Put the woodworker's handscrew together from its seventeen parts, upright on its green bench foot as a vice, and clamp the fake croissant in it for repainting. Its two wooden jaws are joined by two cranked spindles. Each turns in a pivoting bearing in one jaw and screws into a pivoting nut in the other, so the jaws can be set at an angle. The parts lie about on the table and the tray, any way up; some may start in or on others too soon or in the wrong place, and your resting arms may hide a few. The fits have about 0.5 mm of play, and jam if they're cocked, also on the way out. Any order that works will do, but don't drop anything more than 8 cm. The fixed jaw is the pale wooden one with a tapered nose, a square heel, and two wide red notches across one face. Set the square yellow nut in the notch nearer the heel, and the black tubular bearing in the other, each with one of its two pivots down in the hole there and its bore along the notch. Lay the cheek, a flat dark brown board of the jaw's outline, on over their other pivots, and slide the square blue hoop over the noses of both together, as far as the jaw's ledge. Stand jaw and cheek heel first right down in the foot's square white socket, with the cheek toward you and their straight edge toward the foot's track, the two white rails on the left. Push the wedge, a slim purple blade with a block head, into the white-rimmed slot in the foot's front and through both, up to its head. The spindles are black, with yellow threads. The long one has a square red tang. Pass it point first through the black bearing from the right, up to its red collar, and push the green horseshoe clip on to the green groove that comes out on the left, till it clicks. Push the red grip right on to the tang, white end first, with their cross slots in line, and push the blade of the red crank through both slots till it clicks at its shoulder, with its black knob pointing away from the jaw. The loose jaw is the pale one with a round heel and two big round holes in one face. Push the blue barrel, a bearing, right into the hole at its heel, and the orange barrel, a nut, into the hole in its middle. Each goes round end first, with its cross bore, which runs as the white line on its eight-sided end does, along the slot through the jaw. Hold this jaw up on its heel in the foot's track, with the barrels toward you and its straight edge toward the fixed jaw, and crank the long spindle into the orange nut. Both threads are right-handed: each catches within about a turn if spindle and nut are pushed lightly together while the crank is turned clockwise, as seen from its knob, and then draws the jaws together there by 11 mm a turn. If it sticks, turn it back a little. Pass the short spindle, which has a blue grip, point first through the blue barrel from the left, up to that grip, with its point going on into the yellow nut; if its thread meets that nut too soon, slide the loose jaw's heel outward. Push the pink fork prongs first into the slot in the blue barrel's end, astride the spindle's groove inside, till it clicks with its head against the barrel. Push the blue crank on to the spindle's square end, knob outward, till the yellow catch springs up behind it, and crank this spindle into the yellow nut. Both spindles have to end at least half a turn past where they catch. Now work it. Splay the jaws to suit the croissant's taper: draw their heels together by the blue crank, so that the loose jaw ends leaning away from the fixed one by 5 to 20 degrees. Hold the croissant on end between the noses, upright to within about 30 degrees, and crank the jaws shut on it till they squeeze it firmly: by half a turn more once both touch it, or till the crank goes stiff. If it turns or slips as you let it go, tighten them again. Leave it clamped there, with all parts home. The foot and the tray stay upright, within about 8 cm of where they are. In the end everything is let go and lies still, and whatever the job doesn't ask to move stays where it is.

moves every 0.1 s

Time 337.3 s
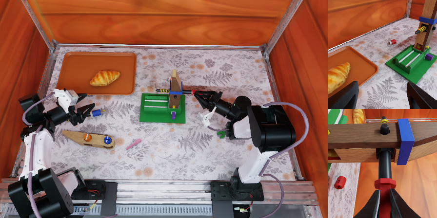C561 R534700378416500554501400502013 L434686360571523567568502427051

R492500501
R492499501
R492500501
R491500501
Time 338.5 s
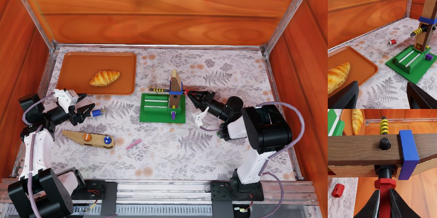C561 R527700378417500556501400502013 L434686360571523567568502427051

R489500502
R488500502
R490500502
R492500502
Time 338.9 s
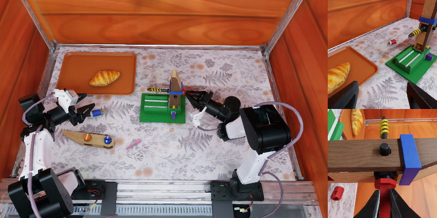C561 R525700378417501556501400502013 L434686360571523567568502427051

R495500502
R495500501
R495500501501497501490
R495500501
R496500501
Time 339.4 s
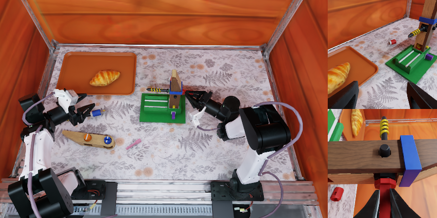C561 R524700378417501556501400502013 L434686360571523567568502427051

R497500501
hold
hold
hold
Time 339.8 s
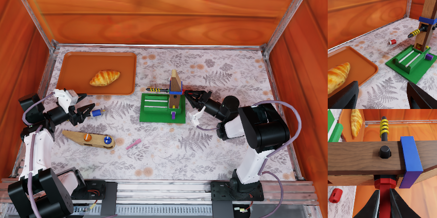C561 R523700378416500555501400501013 L434686360571523567568502427051

hold
hold
R500500500500499500528
R500500500500499500528
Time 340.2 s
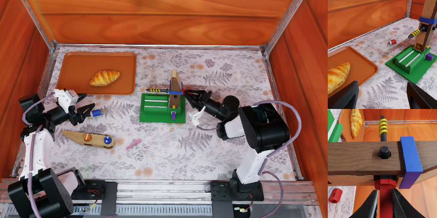C561 R523700378416500555501400501029 L434686360571523567568502427051

R500500500500499500522
hold
R501502499
hold
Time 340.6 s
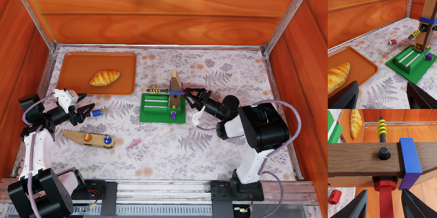C561 R523700378416500554501400501040 L434686360571523567568502427051

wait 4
R506501498
R510501495
R519503486498501500500
R527504479497502499500
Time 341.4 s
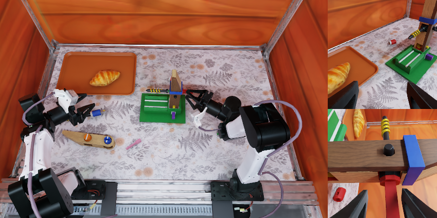C561 R526702377416502554500400504040 L434686360571523567568502427051

R530505471494504498526
R528501467494505497526
R518501475495504497513
R516512474490505495500
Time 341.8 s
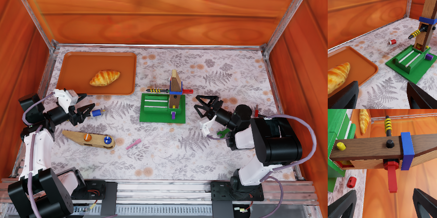C561 R534702369419505558500400508065 L434686360571523567568502427051

R517522472484508494500
R516521475485508494500
R518523476484509493500
R521530477481511492500
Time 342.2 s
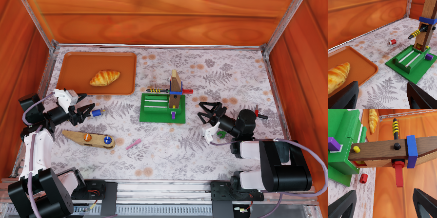C561 R538704361423515561496402519065 L434686360571523567568502427051

R522532475479512489500
R520531477479511487500
R518530483478509483500
R518529487477509481500
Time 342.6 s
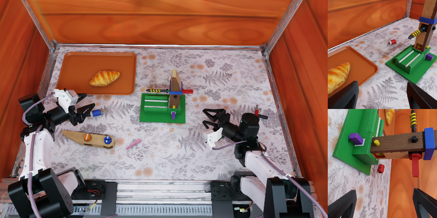C561 R543708355431532565488407534065 L434686360571523567568502427051

R518522491478508478500
R518520489479507477500
R517520485479506476500
R517519483480506475500
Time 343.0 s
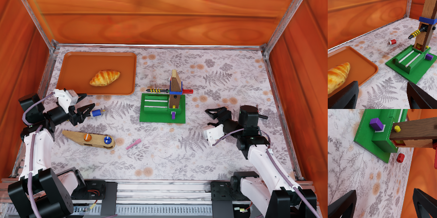C561 R547711355444556561473418551065 L434686360571523567568502427051

R518516483481506474500
R520513484482506474500
R522512485482506474500
R523514484481506474500
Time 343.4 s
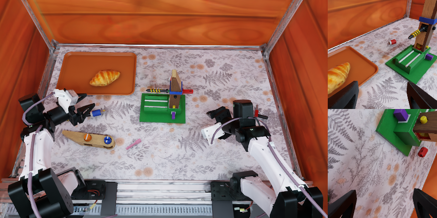C561 R550712353458573554461432562065 L434686360571523567568502427051

R522513483481506474500
R522510482482505474500
R523508482482506474500
R525507483482507474500
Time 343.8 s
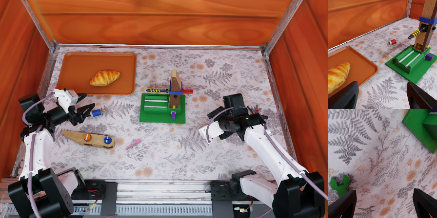C561 R554715350480589540449456573065 L434686360571523567568502427051

R525506482482507474500
R526505481482508474500
R526505481483507474500
R527505481484507474500
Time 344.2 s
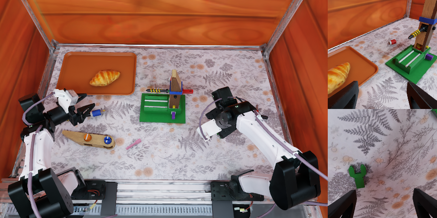C561 R557717349501596526445479581065 L434686360571523567568502427051

R525508483487506479500
R523509485490505483500
R520508487493504487500
R517506489494503489500
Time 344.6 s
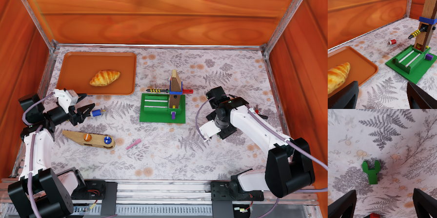C561 R561720348514597519446492584065 L434686360571523567568502427051

R514504490495502491500
R512505490495501493500
R512506490496501494500
R511507491497501494500
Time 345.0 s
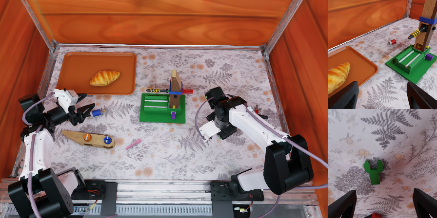C561 R562721348516597517447494584065 L434686360571523567568502427051

R512509491497501495500
R511508491497501495500
R510506492497501495500
R509504492497500495500
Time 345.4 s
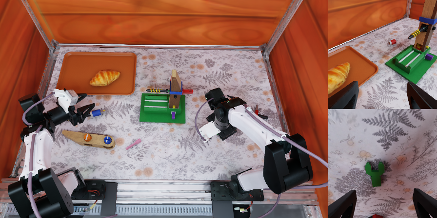C561 R562723347517597516447495584065 L434686360571523567568502427051

R510503492497500495500
R510503492498500495500
R510503492498500495500
R509502493498500496500
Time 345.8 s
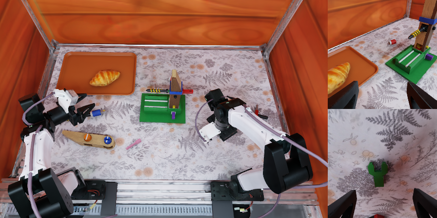C561 R563723346519597516447497584065 L434686360571523567568502427051

R506500495498500497500
R504499496
R503500496
R502500496
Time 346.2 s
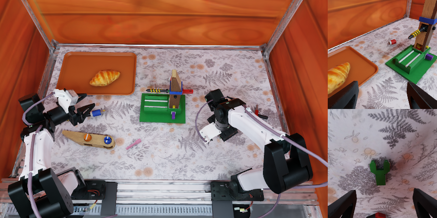C561 R564723346521597516447498585065 L434686360571523567568502427051

R502500496
R501500497
R501500498
hold
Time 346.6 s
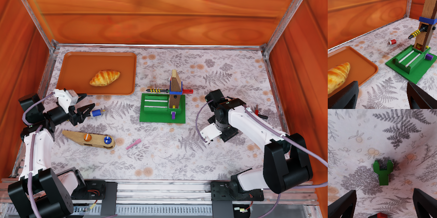C561 R565723345521597514447499585065 L434686360571523567568502427051

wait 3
R501506501
R503513501
R504521502
R503524507
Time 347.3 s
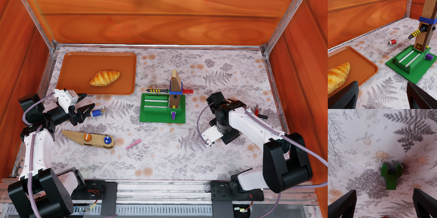C561 R567727343523597511448503585065 L434686360571523567568502427051

R501521511504498502500
R499517514505498503500
R497514514505498503500
R496513514504499503500
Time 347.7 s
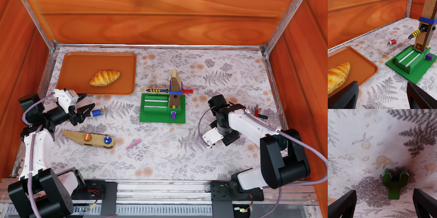C561 R568732344523597511447502585065 L434686360571523567568502427051

R496513512504499502500
R496511510504499502500
R497510509503499502500
R497510510503499502500
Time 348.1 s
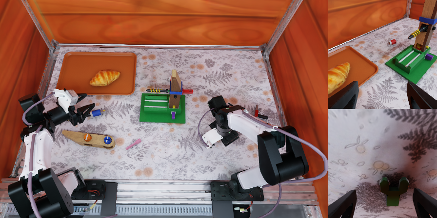C561 R569735345522597512447502585065 L434686360571523567568502427051

R497510510503499502500
R497508508503499502500
R496505508503499502500
R496504508503499502500
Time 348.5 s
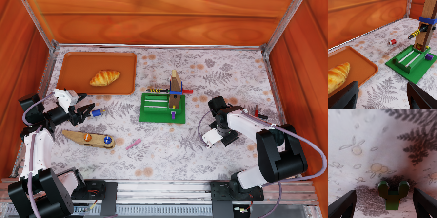C561 R569736345522597512447502585065 L434686360571523567568502427051

R496503507503499502500
R496503507502499502500
R497503505
R497502503
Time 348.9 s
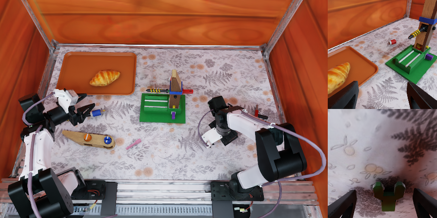C561 R569737347522597514446500584065 L434686360571523567568502427051

R497501502
R498500501
hold
hold
